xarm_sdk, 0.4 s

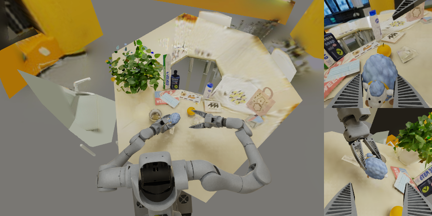R 425 -277 177, 44 74 -51, 88 -24 41, 117. L 463 -133 120, 56 -64 -52, -82 -52 -24, 74. Camera -140 -25 1325, 51 -3 -86, -9 -100 -2
right.set_servo_cartesian([425.5, -277.4, 176.6, 140.7, -49.1, 106.8])
right.set_gripper_position(830)
left.set_servo_cartesian([462.6, -133.0, 119.7, -155.5, -54.9, -77.9])
left.set_gripper_position(526)

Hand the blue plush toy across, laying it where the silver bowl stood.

right.set_servo_cartesian([458.7, -186.5, 176.9, 139.3, -45.2, 126.7])
right.set_gripper_position(834)
left.set_servo_cartesian([464.8, -79.7, 142.0, -140.1, -47.6, -107.4])
left.set_gripper_position(241)
